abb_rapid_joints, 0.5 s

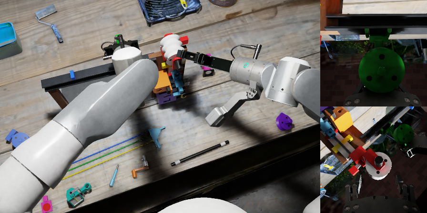R joints 97 72 -69 -117 -11 -15 55, 477 -167 426, 72 47 -51, 3 71 70, 66. L joints -129 5 117 -74 11 -20 -58, 597 -10 388, 74 -3 -67, 4 100 0, 14. Camera 119 34 1067, 37 -12 -92, -31 -95 0
T_ROB_R: MoveAbsJ [97.2,71.8,-68.8,-117.1,-10.6,-14.9,55.4], vmax, fine, tool0;
T_ROB_R: g_MoveTo 66.5;
T_ROB_L: MoveAbsJ [-129.4,5.2,116.8,-73.9,11.3,-19.7,-58.1], vmax, fine, tool0;
T_ROB_L: g_MoveTo 13.9;

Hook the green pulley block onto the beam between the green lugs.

T_ROB_R: g_MoveTo 66.9;
T_ROB_L: MoveAbsJ [-130.1,6.4,117.6,-80.5,16.0,-10.9,-57.8], vmax, fine, tool0;
T_ROB_L: g_MoveTo 0.0;
